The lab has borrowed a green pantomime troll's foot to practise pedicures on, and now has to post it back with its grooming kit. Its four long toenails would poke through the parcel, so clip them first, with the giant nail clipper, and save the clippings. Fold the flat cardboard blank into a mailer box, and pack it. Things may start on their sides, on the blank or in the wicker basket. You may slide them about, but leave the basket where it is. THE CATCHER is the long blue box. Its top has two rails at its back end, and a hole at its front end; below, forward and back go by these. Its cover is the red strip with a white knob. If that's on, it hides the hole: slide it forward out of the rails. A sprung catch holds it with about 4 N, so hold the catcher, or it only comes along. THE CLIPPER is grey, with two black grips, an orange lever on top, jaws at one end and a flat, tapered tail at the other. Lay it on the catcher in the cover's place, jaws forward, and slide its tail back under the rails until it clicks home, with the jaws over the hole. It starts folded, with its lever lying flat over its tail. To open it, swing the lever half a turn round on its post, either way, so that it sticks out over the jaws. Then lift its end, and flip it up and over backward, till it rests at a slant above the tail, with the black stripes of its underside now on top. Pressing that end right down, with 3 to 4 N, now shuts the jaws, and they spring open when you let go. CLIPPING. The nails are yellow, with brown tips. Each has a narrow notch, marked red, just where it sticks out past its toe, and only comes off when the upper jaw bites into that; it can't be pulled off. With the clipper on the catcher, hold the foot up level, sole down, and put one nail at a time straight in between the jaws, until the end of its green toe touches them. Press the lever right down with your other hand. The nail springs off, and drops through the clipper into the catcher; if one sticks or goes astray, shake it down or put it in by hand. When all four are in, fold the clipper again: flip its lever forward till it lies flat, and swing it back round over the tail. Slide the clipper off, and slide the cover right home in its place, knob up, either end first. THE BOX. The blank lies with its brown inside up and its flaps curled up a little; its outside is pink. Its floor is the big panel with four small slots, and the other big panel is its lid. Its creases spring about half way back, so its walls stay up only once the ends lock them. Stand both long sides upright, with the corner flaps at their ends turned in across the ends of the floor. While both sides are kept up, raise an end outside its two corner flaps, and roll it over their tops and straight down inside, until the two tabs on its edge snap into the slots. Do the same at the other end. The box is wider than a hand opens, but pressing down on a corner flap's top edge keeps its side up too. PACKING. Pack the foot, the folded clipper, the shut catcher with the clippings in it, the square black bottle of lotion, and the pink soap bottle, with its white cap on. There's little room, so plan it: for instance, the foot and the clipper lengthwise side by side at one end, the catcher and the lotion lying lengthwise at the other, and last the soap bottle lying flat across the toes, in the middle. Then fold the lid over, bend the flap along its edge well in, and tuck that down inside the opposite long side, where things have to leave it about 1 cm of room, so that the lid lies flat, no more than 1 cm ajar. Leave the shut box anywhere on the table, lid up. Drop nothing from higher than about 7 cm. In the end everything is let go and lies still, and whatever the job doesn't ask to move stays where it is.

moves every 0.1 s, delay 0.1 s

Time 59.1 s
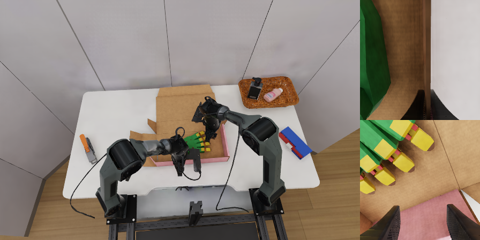C561 R536746364521598497540494592047 L491755330497600502506502400002

R510490498510522496494
R510492498511523496500
R510493499511523496500
R510494499511523496500
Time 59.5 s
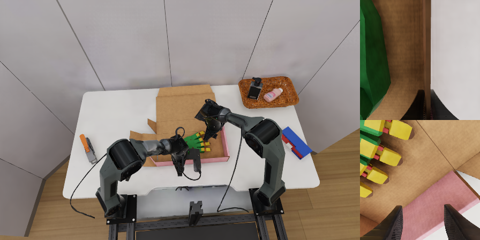C561 R539744362526597501561483578042 L491755330497600502506502400002

R509494499512522496500
R509494499512522496500
R509494499512522496500
R510494499511523496494
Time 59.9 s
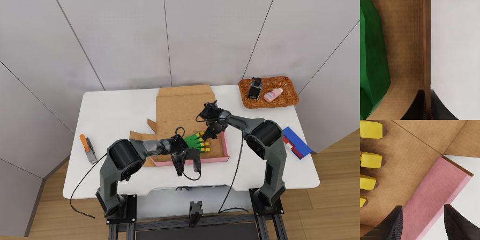C561 R541743362531595505577472558042 L491755330497600502506502400002

R511494498511523496494
R511494497511523496500
R511495497511523496500
R511496498510521496500
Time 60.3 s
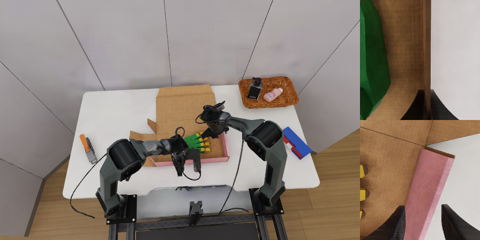C561 R544742361536593507588464532036 L491755330497600502506502400002

R511498498509520496500
R509501499507515496500
R508504499505511496500
R507508499501506496500
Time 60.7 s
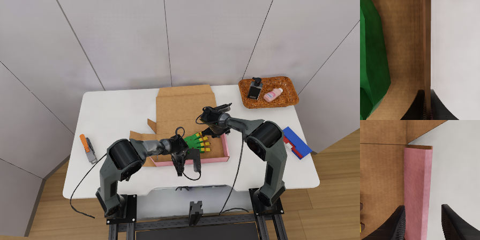C561 R546742361540591507591460510036 L491755330497600502506502400002

R507511499499503496500
R506511499498501497500
R506507500
R506507501
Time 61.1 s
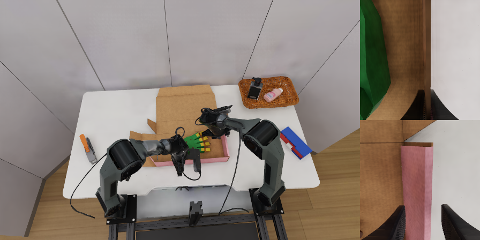C561 R547745360543590505590457507036 L491755330497600502506502400002

R505508502499500499500
R505510502499500499500
R504510503499500499500
R503508503
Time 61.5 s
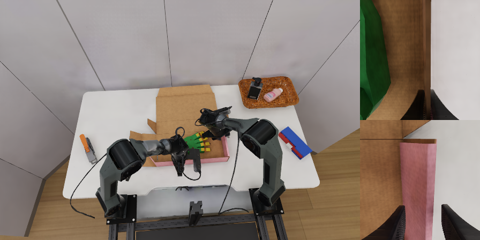C561 R548747359544590503589456508036 L491755330497600502506502400002

R503505503
R502502504
R502502504501500500464
R502502504501500500464
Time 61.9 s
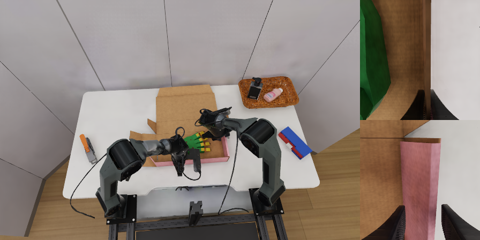C561 R548749359545589502589455508029 L491755330497600502506502400002

R502502504501500500480
R502502503500500500486
R502502503500499500486
R502502503500499500486
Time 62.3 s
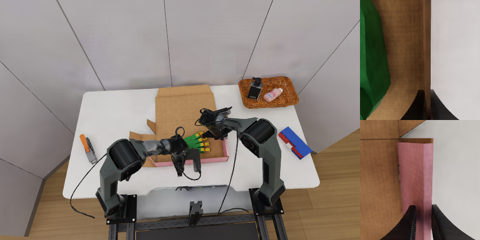C561 R548749359544590502589456507015 L491755329496600501507502400002

R502502503
R502502503
R502502503
R502502503
R502502502
R502501502
R501501502
R501502502
R500500502500499503490
R499499501500499505490
R499499501500499508490
R499499500500499509490
R499499499500499511490
R498498499500499513490
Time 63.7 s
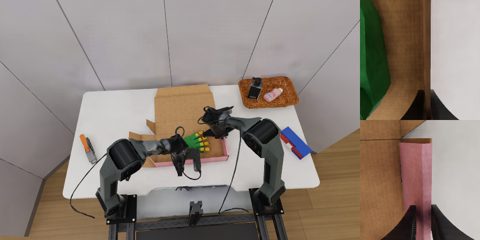C561 R548748360537593502592462508014 L491755330496600501508502400002

R498498499500500513490
R498498498499500512490
R498498498500500512490
R498498498500499512490
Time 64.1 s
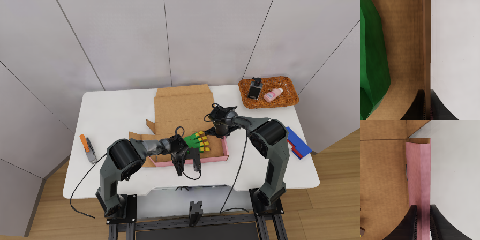C561 R548748360525597501597475508012 L491755330496600501508502400002

R498497498500500512490
R498497498500500512490
R498497498500500511490
R498497498500500511490
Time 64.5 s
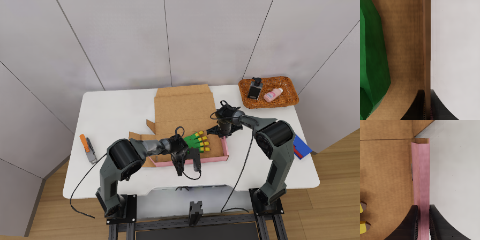C561 R547748360513599500599487508010 L491755330496600501508502400002

R498496498500500511491
R498496498500500512491
R498496498500499508491
R498496498500499505492
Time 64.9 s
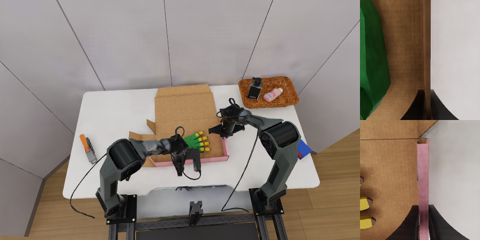C561 R547748360501600499600499508009 L491755330496600501507502400002

R498496498
R498496498
R498496498
R498496498
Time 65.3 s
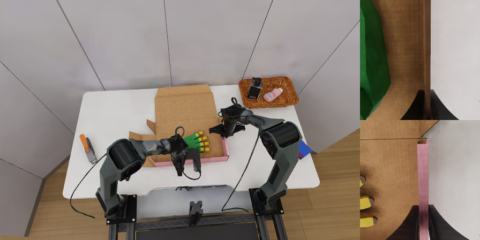C561 R547748360499600498600501508009 L491755330496600501507502400002

R498496499
R498497499
R499497500
R499497500
R499497500
R498497500
R498497500
R498497500
R498497500
R499497500
R499498501
R499498501
R499498501
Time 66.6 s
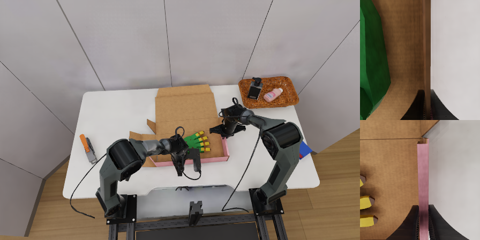C561 R548748360499600498600501507009 L491755330497600502507502400002

R499498501
R499498501
R499498501
R499498501
R499499501
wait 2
R499499501501499500514
R499499501501500500512
R499500500500501500508
R500502499499504499500
R500503499499504499500
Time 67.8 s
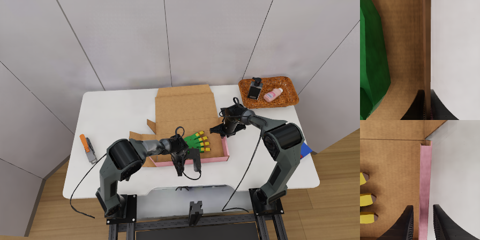C561 R548747360498600500599502512020 L491755330497600501507502400002

R500503499499504499500
R499495499499505500500
R499486499499505500500
R497485502499499499500 L499501500
R495487504498493499500 L498502499
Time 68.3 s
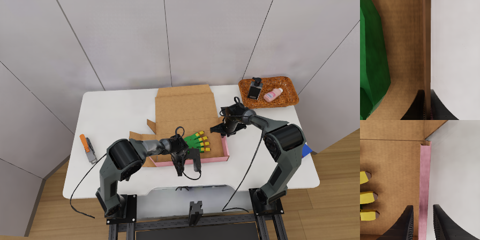C561 R548744361498600501599502513020 L491755330497600501507502400002

R493494506497486498505 L498502499
R493499507496482498505 L498502499
R492504507496480497506 L498502499500500501498
R492507507495479497500 L498502499
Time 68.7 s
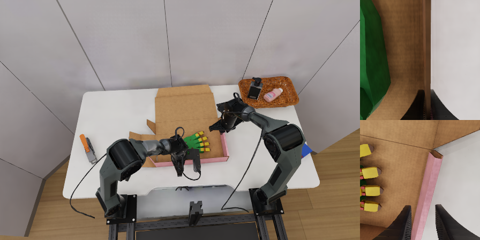C561 R545740363498600500595501532025 L491755329496600501507502400002

R492507507495479497505 L498502499
R492507507495479497500 L498502500
R492507507496479497505 L498502500
R493507507496479496500 L497502500
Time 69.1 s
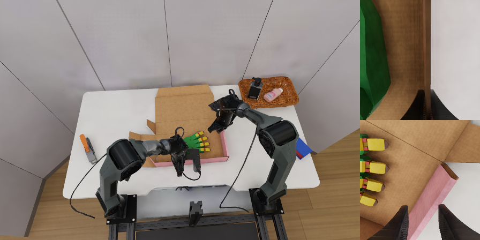C561 R542740366500600497582502558031 L491755329496600501507502400002

R493507507496479496505 L497502499
R494507508496479496500 L498502499
R494507508496479496505 L498502499
R495507508496479496500 L498502500
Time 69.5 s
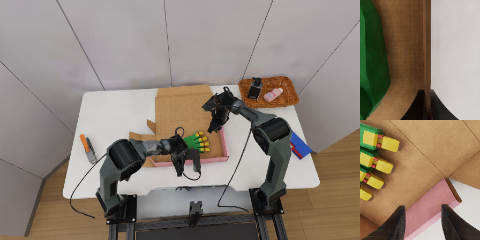C561 R539741369502600495562502578037 L491755329496600501507502400002

R495507508496479495500 L497502500
R495509508496478495500 L497502500
R497513507496483495505 L498502499
R499517505495487495505 L498502499
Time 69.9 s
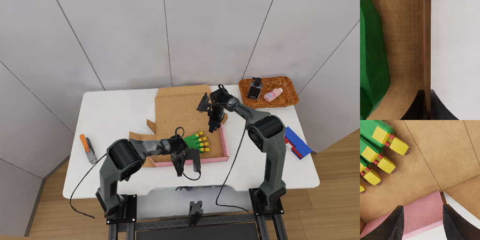C561 R537741372506600494537503593041 L491755329496600501507502400002

R502527503493494495500 L498502499
R505532501492499494500 L498502500
R505528500494503495500 L497502500
R507525499495504495500 L497502500
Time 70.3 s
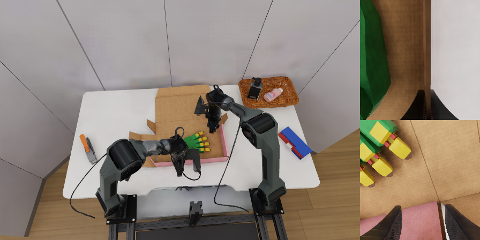C561 R536748373509599490526508596044 L491755329496600501507502400002

R508523500496505496500 L497502499
R508523501497505496500 L498502499
R507521502497505496500 L498502499
R505516503499505497500 L498502500
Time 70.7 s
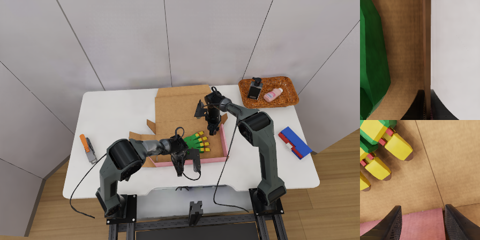C561 R537754372512598485525512596044 L491755329496600501507502400002

R505514504500505497500 L497502500
R505514504500505497500 L497502500
R506516503500505497500 L498502499
R506516503500505498500 L498502499
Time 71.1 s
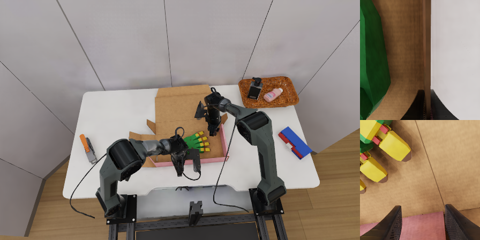C561 R538756372513598483525513596044 L491755329496600501507502400002

R506516503500505498500 L498502499
R506514502500504498500 L498502500
R505512500500504497500 L497502500
R505511499500505497500 L498502499
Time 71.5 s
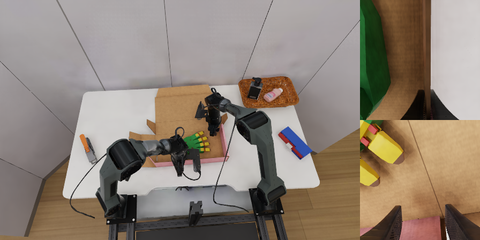C561 R538758373513598484525513596044 L491755329496600501507502400002

R505510499499505497500 L498502499
R505510499499505497500 L498502500
R505509499499505497500 L498502500
R504509499500505497500 L498502500
R504509500500505497500 L498502500
R504509500500505498500 L498502500
R505509499500505498500 L498502499
R504509499499505497500 L498502499
R504508499499505497500 L498502499
R504508500500505498500 L498502500
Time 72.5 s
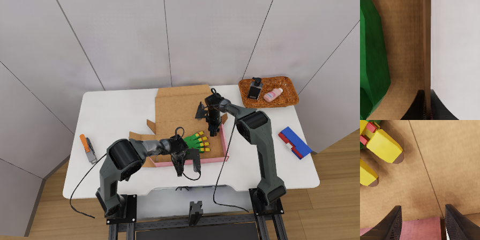C561 R539759373513598484525513596044 L491755329496600501507502400002

R504508500500505498500 L498502500
R503508500500505498500 L498502500
R504508500500505497500 L498502499
R504508500500505497500 L498501499
R504508500500505498500 L498501499
R504508500500505498500 L498502500
R504508500500505498500 L498501500
R504508499499505497500 L498501500
R504508499499505497500 L498502499
R503508500500505498500 L498502499
R503508500500505498500 L498501499
R504508500500505498500 L498501499
R504508500500505498500 L498502499
R505508500499505497500 L498502500
R509509499499506497500 L498501500
R510509499499506497500 L498501500
R509509499499506497500 L498502499
R507509499499505497500 L498501499
R505509498499505497500 L498501499
R505508498499505497500 L498502499
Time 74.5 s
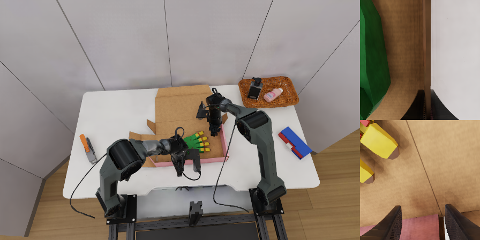C561 R540759373513598483526513596044 L491755329496600501507502400002

R505508499499505497500 L498502499
R505508498499505497500 L498501500
R505509498499505497500 L498501500
R505509498499505497500 L498502499
R505508498499505497500 L498502499
R505508499499505497500 L498501499
R505509498499505497500 L498501500
R505508498499505497500 L498502500
R505509498499505497500 L498502499
R505509498499505497500 L498501499
R505508498499505497500 L498501499
R505508498499505497500 L498501499
R505509498499505497500 L498502499
R505509498499505497500 L498502500
R505509498499505497500 L498501500
R505508499499505497500 L498501499
R505508499499505497500 L499501499
R504507499499504498500 L499502499
R504506499500504498500 L498501500
R504505499500504498500 L498501500
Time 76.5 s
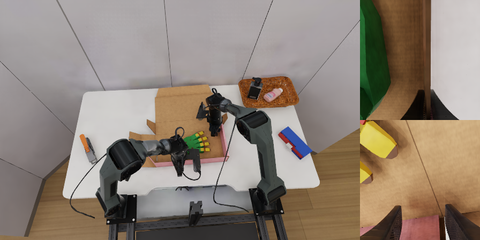C561 R540760373514598483526513596044 L491755329496600501507502400002

R503505499500504498500 L498502500
R503505500500504498500 L499501499
R503505500500504498500 L499501499
R504505499500504498500 L498501499
R506506499500504498500 L498501500
R507507499500504498500 L498502500
R507506499500504499500 L498502499
R506505499500504499500 L498501499
R504504500500503499500 L499501499
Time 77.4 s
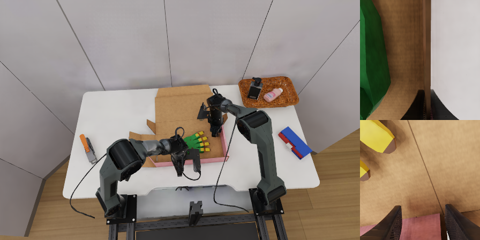C561 R542760372514597482527514595044 L491755329496600501507502400002

R503503499500503499500 L498501500
R502503498501503499500 L498501500
R502503497501503499500 L498501500
R502502497501503499500 L498502499
